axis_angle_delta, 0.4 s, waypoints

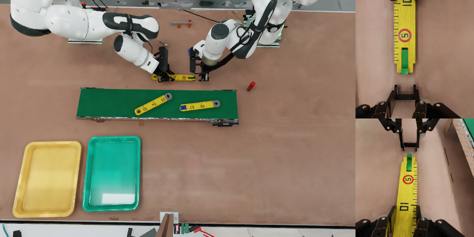R 286 -8 16, 1 65 -76, 100 -1 0, 34. L 289 158 21, 0 -8 -100, -100 1 0, 34. Camera 865 19 1036, -32 1 -95, -1 100 1

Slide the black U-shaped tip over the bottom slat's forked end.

right position: 0.0 0.0 -0.8; rotation: -0.95 0.10 -0.29 0.1; gripper: 0.0
left position: 0.0 -0.4 -0.2; gripper: 0.0
